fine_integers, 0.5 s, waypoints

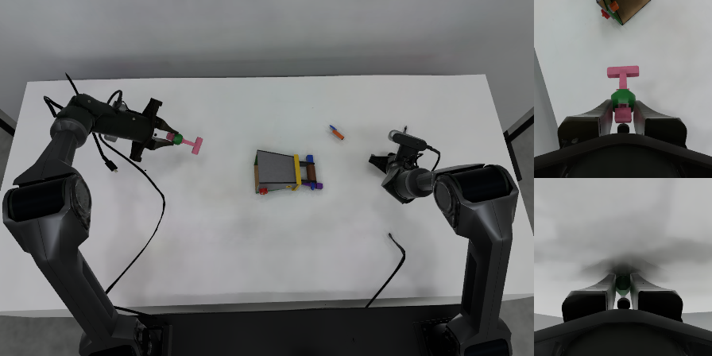R 453 -296 12, 62 -26 -74, 38 92 0, 14. L 459 283 152, 21 -53 -82, -79 40 -46, 22. Camera 20 38 954, 38 2 -93, -1 -100 -2
45279,-29610,1222,4699,23679,-1816,1445,45877,28293,15210,14110,-25654,9138,2234

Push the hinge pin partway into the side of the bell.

45215,-29334,4895,4682,23674,-1813,0,46309,21470,15154,15868,-21698,10429,0
